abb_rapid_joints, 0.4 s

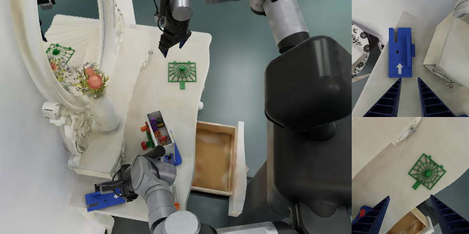R joints -79 -92 76 -82 -97 71 -36, 411 -482 222, 18 -14 -97, -67 -74 -2, 80. L joints -91 37 -98 -82 55 53 -24, 526 71 89, 54 1 -84, 37 -90 23, 33. Camera 280 334 1124, 7 -49 -87, -99 -14 0
T_ROB_R: MoveAbsJ [-78.8,-91.6,76.2,-82.0,-97.0,71.4,-36.2], vmax, fine, tool0;
T_ROB_R: g_MoveTo 79.7;
T_ROB_L: MoveAbsJ [-90.6,37.0,-98.3,-82.0,54.6,52.9,-23.5], vmax, fine, tool0;
T_ROB_L: g_MoveTo 33.0;

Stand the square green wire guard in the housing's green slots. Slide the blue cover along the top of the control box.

T_ROB_R: MoveAbsJ [-70.6,-93.9,79.9,-85.7,-95.1,59.8,-39.0], vmax, fine, tool0;
T_ROB_L: MoveAbsJ [-89.9,34.6,-98.6,-77.7,55.7,52.4,-21.7], vmax, fine, tool0;
T_ROB_L: g_MoveTo 32.0;
